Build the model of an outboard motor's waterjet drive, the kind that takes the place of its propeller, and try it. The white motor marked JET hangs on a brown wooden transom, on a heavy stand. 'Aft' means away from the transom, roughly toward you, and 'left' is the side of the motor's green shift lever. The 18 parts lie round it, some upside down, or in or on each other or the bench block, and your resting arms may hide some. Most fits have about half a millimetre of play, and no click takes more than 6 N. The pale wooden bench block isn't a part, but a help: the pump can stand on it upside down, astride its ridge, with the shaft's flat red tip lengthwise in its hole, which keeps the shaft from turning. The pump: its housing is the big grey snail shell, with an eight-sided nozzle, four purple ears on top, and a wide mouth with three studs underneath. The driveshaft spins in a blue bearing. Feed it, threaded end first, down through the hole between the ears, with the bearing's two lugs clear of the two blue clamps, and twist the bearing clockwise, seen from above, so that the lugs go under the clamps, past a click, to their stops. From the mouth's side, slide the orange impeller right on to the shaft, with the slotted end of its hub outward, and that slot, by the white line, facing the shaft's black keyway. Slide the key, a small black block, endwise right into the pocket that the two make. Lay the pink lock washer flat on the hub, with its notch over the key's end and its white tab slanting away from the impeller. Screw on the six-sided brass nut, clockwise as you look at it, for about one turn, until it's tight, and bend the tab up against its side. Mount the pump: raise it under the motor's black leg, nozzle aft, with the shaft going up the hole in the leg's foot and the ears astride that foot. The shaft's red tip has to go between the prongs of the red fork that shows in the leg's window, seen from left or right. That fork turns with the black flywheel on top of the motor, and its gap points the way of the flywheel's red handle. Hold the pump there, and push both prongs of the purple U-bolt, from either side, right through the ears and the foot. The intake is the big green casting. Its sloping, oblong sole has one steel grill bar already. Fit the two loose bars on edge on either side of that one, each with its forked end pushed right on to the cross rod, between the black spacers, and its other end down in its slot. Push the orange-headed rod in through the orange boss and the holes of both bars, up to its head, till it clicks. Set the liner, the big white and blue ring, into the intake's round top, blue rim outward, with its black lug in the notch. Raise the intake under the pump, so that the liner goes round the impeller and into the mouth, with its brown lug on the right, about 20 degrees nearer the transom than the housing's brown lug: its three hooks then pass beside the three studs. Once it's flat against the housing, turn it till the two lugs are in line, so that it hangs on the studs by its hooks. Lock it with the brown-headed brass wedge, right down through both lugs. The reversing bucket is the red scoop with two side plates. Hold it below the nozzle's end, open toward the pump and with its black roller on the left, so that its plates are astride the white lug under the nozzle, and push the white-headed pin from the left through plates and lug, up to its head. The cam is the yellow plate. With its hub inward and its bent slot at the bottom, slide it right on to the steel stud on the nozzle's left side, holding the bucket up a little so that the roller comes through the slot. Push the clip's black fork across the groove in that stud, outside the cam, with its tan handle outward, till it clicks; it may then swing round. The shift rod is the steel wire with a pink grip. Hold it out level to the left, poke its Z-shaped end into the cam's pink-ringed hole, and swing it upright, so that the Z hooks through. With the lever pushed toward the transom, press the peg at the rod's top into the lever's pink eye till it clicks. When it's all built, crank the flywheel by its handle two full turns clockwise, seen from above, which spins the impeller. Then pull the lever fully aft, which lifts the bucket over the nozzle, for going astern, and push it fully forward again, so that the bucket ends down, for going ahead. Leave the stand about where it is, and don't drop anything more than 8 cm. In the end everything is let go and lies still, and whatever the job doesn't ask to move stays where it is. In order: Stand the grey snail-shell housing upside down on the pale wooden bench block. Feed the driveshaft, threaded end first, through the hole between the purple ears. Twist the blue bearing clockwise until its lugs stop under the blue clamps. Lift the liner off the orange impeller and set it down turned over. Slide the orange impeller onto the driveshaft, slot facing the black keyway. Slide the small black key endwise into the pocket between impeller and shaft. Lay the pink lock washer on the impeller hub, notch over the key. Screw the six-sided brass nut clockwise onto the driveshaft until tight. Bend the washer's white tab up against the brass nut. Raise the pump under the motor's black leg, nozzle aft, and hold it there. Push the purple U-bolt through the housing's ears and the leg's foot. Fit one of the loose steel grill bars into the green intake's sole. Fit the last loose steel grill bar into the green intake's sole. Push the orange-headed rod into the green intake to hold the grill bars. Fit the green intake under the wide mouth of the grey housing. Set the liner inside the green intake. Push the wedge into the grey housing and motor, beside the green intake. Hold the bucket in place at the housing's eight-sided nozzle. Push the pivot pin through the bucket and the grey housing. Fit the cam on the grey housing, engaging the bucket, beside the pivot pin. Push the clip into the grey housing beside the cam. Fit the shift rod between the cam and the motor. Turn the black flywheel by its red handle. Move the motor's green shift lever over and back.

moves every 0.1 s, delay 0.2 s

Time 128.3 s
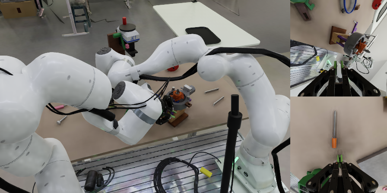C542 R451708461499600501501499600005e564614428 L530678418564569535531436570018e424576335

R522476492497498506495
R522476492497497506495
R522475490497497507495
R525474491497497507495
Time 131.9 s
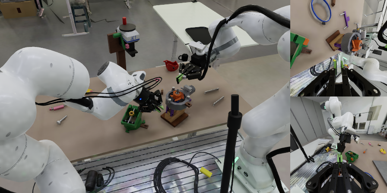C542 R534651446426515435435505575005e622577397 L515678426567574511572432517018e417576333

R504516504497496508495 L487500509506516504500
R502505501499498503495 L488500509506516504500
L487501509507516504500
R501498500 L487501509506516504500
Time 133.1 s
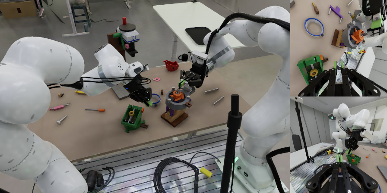C542 R537659447430500429429500570005e617580415 L502678434556582494574446460018e419576339

L497500502501504501500
hold
hold
hold
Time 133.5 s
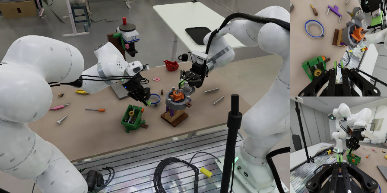C542 R537659447430500429429500570005e617580415 L501678435555583492572448454018e420576339

hold
R500501500
R499502499
R499505499
R498507500501500500495
R498509500
R498508500
R499507500
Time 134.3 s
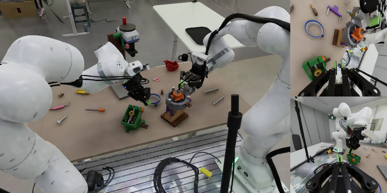C542 R537660447430500429429500570005e617580415 L501678435554583492572449454018e420576339

R499506500
R499504500
R499502500
hold
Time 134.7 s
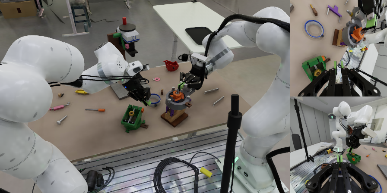C542 R537662447430500429429500570005e617580417 L501678435555583492572448454018e420576339

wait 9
R500501501
R500503501499500500495
R500504500
R500505500
R500504500
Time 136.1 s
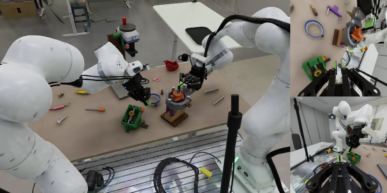C542 R537664447430500429429500570005e616581417 L501678435555583492572448454018e420576340

R500505500
R500505500
R500503500
R500502500
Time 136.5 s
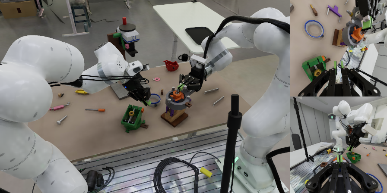C542 R537665447430500429429500570005e616581419 L501678435555583492572448454018e420576340

hold
hold
hold
hold
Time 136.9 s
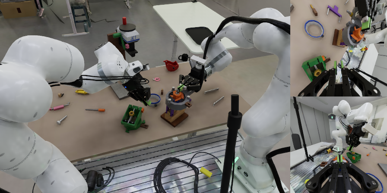C542 R537666447430500429429500570005e615581419 L501678435555583492572448454018e420576340

hold
R501500500500501501514
R501500500500501501505
hold
hold
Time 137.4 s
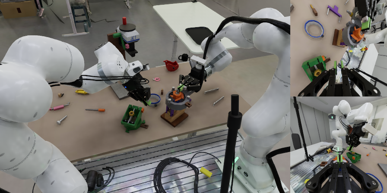C542 R537666447430500429429500570010e615581419 L501678435555583492572448454018e420576340

hold
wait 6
R503500503 L493499500500498501500
R506500506 L486498500499497502500
R511500512499499499500 L473495498499495504500
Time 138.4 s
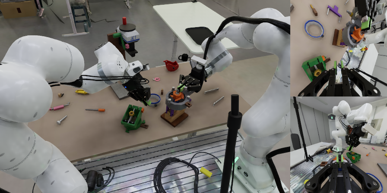C542 R537666447429499430430499571010e616581420 L500678435555583492572448454018e419576339

R514501515499498498500 L465492497499494505500
R509501511 L474494496499496504500
R505501509497499494500 L483497496499498503500
R502502510495498489500 L488500498499498503500
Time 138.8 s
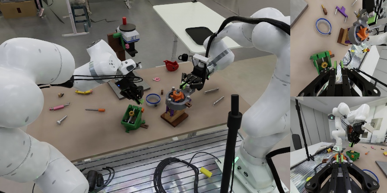C542 R541666452429500429429501571010e616582422 L490676435551586495578451460018e416577335

R500502514494497485500 L489499499500498502500
R497503513492497484500 L494498498
R495505512492497483506 L499500498
R495505512493498483506
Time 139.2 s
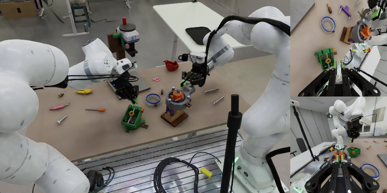C542 R542666456431505428430518568010e616583423 L486675434550587496580453462018e414577332

R496503514493498482507
R496503513493499482500
R495504513493499483505
R495505513493499483500
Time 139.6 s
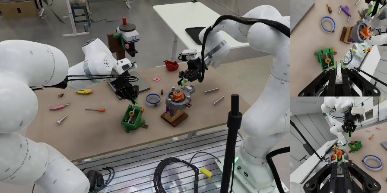C542 R540668461435514425436543564018e614584426 L486675434550587496580453462018e414577332

R495505512494499482500
R495505513494500482500
R495504512495501482500
R496505512495501482500
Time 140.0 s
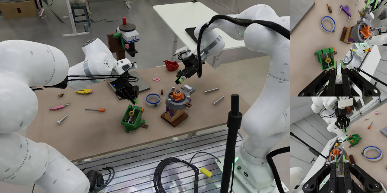C542 R538669466440523423450564558022e612586429 L486676434549587496580453462018e414577331

R496505512495501481506
R496505512495502482506
R496506513495502482507
R496506513495503482500
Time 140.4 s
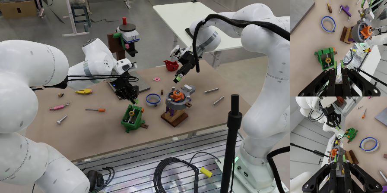C542 R536670471445532423471579553025e610587430 L486676434549587496580453462018e414577331

R495505514496503482505
R495505514497503482500
R496506513497504481500
R495507514497504481500
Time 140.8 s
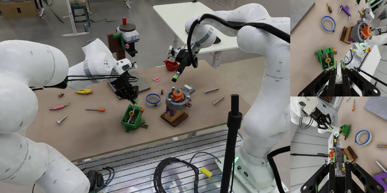C542 R535672475451540423495587549032e607589433 L486676434549587496580453462018e414577331

R496507513497505482500
R496506513497505482500
R496506513498506483507
R495506513499506483507
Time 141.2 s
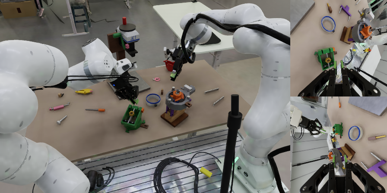C542 R533675480457549424522587544033e605591435 L486676434549587496580453462018e414577331

R496506513499507482507
R496507512499507482500
R496507513500507483500
R495507513500508483500
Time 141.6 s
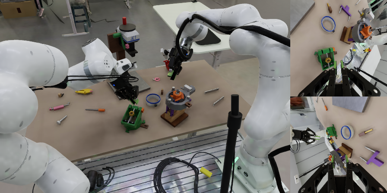C542 R531677485463557427548579538041e602593437 L486676434549587496580453462018e414577331

R496507514500508483505
R496508514500508483505
R495508514501509483506
R495508514501510484500
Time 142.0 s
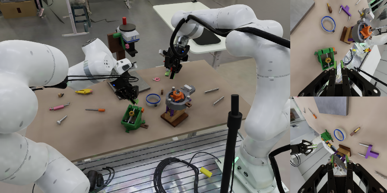C542 R530679490470565431570565530045e599594438 L486676434549587496580453462018e414577331

R495507513502510484500
R496508514502510485500
R495508513503511485505
R496508513503511485505
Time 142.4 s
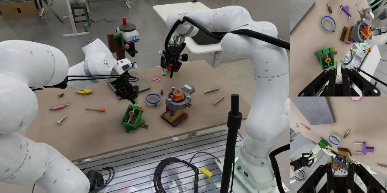C542 R528682495476573436587546519049e596597439 L486676434549587496580453462018e414577331

R496508513503511485505
R495508513503512485500
R495509513504513486500
R496508513504513487500
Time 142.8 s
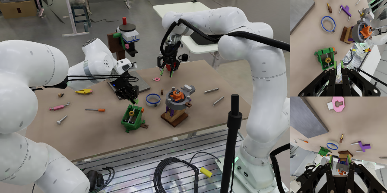C542 R526685500482580442597525504054e592598439 L486676434549587496580453462018e414577331

R496509514504513488500
R496510515504513488500
R495510514505513488500
R495509513505513488500
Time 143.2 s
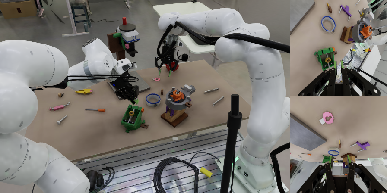C542 R524688505486585450599507485054e589600439 L486676434549587496580453462018e414577331

R495509513506514489500
R496509514506515489500
R496510513506515490500
R495510512506514490500
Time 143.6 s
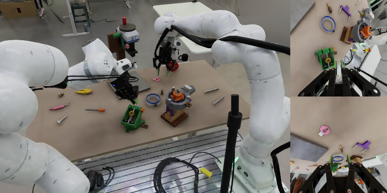C542 R523691510491590457595494468054e587601438 L486676434549587496580453462018e414577331

R495510513507515491500
R495509513507515492500
R496509513507516493500
R497511513507516493500
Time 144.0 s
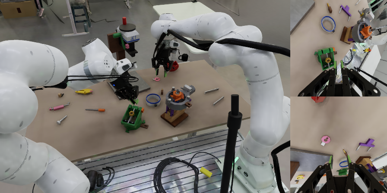C542 R521695515495595468582485444054e583602437 L486676434549587496580453462018e414577331

R496512513508516493500
R495511513508516494500
R495511513508516495500
R496511514507516496500
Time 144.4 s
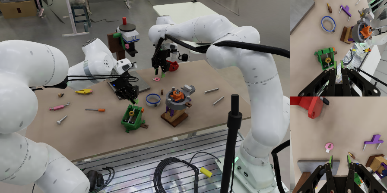C542 R519699521498598479564485425054e581603435 L486676434549587496580453462018e414577331

R496511513507516496500
R496510511507514497500
R497507508506510498500
R498506506504508499500
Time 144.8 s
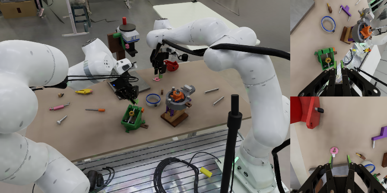C542 R517703526499599489543490410054e578604434 L486676434549587496580453462018e414577331

R498504506504507499500
R498505507504507499500
R497506505504507499500
R498505505503506499500
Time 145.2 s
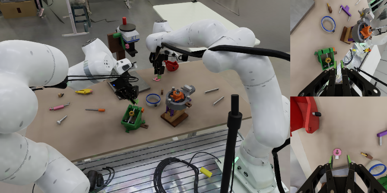C542 R516705528499600495532496405054e576604432 L486676434549587496580453462018e414577331

R498505505503506499500
R498503503502504499500
R499502502
hold
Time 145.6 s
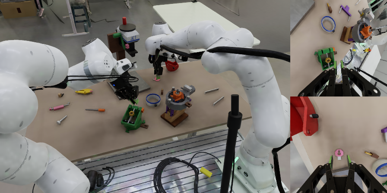C542 R516707530500600499523499403054e575605432 L486676434549587496580453462018e414577331

hold
hold
hold
R499503500
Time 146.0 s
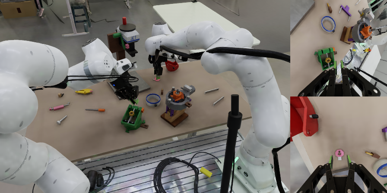C542 R516707530500600499522499402054e575605432 L486676434549587496580453462018e414577331

R500505501
R500508501
R500508500
R500508500
R500505500
R500505500
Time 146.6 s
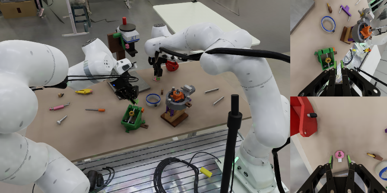C542 R516710530501600500522499403054e574606432 L486676434549587496580453462018e414577331

R500506500
R499507500
R499505501
R499502500
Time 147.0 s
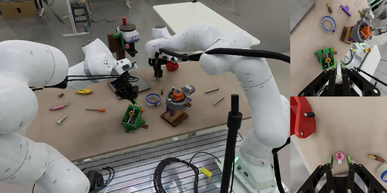C542 R516712530501600500522499403054e574606432 L486676434549587496580453462018e414577331

hold
hold
R499501500500499501460
R499501500500499501460
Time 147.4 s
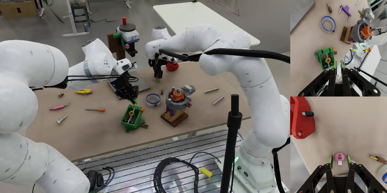C542 R516713530501600500522500403054e574607432 L486676434549587496580453462018e414577331

R500501500500500500460
R500501499500500500460
R500501499500500500464
R500501499500500500464
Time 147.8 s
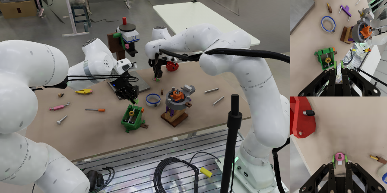C542 R516713531500600500523500403036e574607432 L486676434549587496580453462018e414577331

R500501499500500500464
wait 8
R500498499 L503500502500503500500
R500494499 L505501505500505499500
R503483495 L510502512499510498500
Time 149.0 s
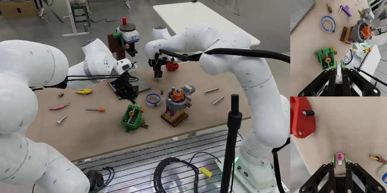C542 R516713531500600500523500403035e574606432 L486676434549587496580453462018e415577332

R505472492500499500490 L513503516499514497500
R509467483500497500490 L514502517499515497500
R511471478500496500490 L513501516500514497500
R511478479 L510501512500511497500
